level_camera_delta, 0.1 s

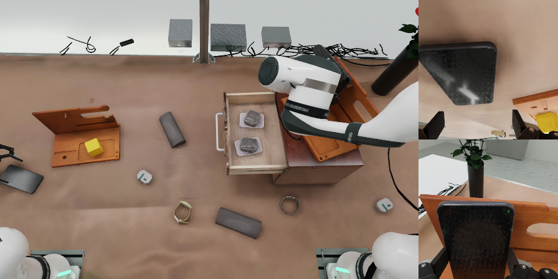R 413 682 538, 75 58 31, 41 -3 -91, 79. L -726 970 339, 72 67 -20, 31 -6 95, 88. Camera 1021, 2 89 45, 100 -2 0

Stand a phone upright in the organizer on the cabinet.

R497499523503505501460 L494499488494501502499
